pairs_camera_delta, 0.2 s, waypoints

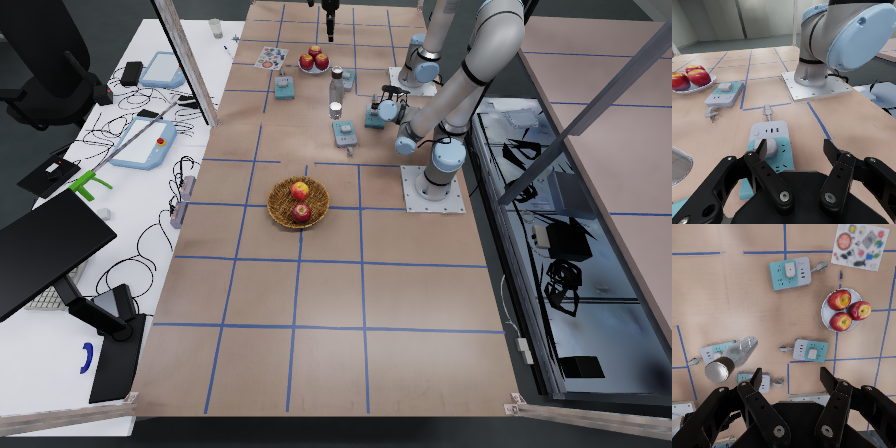R -21 -840 1283, 1 45 89, 4 -89 45, 88. L 249 -562 1385, 17 -41 89, 97 22 -8, 88. Camera 1024, 4 -49 -87

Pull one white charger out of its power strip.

R: position x=+59 y=+36 z=-10 rotation rx=+0.4 ry=-1.7 rz=+2.3
